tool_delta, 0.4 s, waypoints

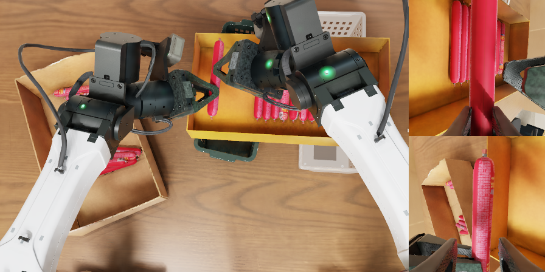R -19 633 250, -67 69 27, 71 71 -7, 34. L -48 651 219, 77 58 26, 61 -79 -2, 16. Camera 875, -9 97 22, 100 9 0

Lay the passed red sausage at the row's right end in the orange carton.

R500503526498500503501 L500500500500500500493
